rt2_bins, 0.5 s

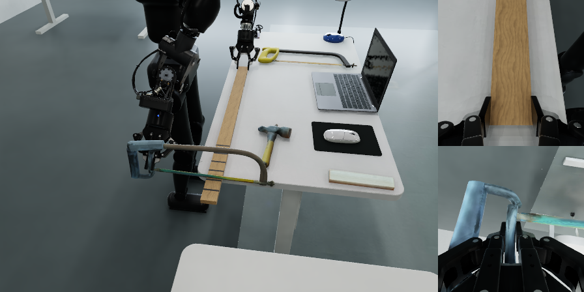R 86 -608 49, -9 -71 -70, 98 5 -17, 15. L 262 123 17, 0 -61 -79, -100 -2 1, 46. Camera 434 -1277 703, -16 76 -63, 98 19 -2

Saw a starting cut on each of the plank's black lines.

0 192 129 127 127 128 128 255 128 128 128 128 128 128 255
